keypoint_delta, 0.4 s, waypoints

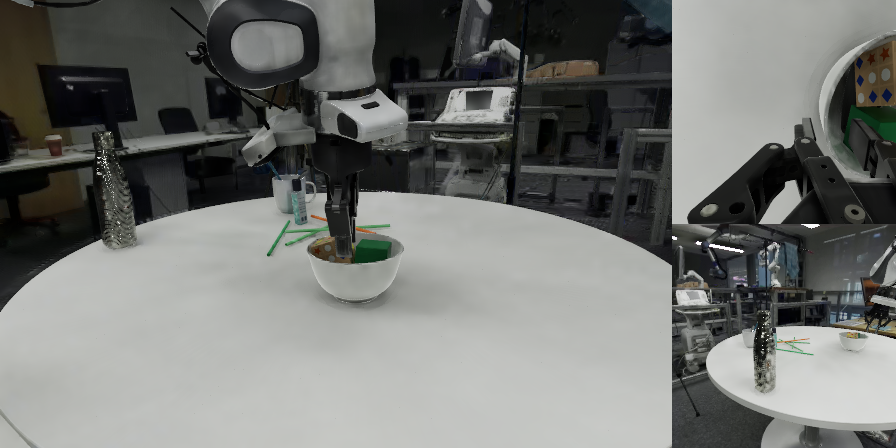R 9 194 580, 3 97 22, 16 -22 96, 34. Camera 314, -1 28 96, 100 3 0

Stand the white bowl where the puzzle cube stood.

R503562515502499505500501496
